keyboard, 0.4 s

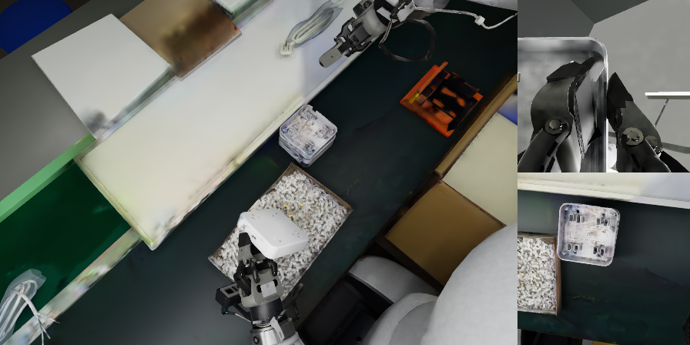R 144 461 415, -40 88 24, 62 7 78, 120. L -22 597 94, -27 -8 96, -72 -64 -26, 2. Camera 767, 0 94 35, 100 0 0

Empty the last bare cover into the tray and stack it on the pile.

L> r4 i2 l2 x2
